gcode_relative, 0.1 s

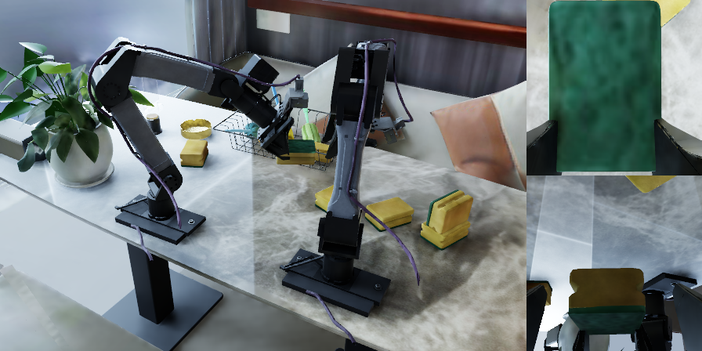R 276 -91 156, -13 21 -97, -89 -46 2, 87. L 228 6 140, 35 -66 -66, -88 -47 1, 51. Camera -791 -494 757, 75 42 -52, 48 -87 0

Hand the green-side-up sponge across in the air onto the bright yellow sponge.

T1 G91 G1 X-2.5 Y6.5 Z-1.5 A0.1 B-0.2 C-0.1 S87.0
T2 G91 G1 X-0.2 Y0.2 Z-0.5 A0.1 B0.2 C0.1 S44.2
